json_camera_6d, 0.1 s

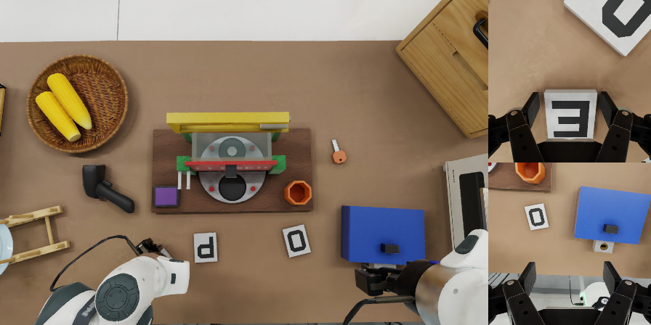R 248 186 544, 1 13 99, 100 -6 0, 77. L -207 261 841, -1 13 99, 65 76 -9, 75. Camera 870, -1 -13 -99
{"right": {"position": [0.248, 0.186, 0.544], "rotation": [-0.059, -0.989, 0.134, 0.998, -0.059, 0.003], "gripper": 0.077}, "left": {"position": [-0.207, 0.261, 0.841], "rotation": [0.762, -0.641, 0.092, 0.648, 0.756, -0.093], "gripper": 0.075}}

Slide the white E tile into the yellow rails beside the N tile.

{"right": {"position": [0.221, 0.172, 0.546], "rotation": [0.000, -0.985, 0.172, 0.986, 0.029, 0.165], "gripper": 0.067}, "left": {"position": [-0.207, 0.261, 0.840], "rotation": [0.762, -0.641, 0.094, 0.648, 0.756, -0.091], "gripper": 0.034}}
